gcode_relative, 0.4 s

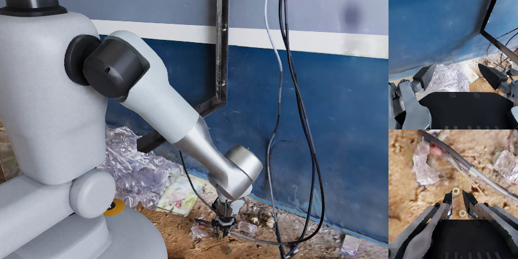R 437 -219 13, 20 24 -95, 72 -70 -2, 22. L 424 328 587, 79 -22 -57, -28 -96 -2, 92. Camera -478 -712 955, 75 50 -42, 56 -83 0

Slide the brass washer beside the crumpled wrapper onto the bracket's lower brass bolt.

T1 G91 G1 X-0.1 Y-0.2 Z1.0 A0.2 B0.4 C-0.1 S11.8
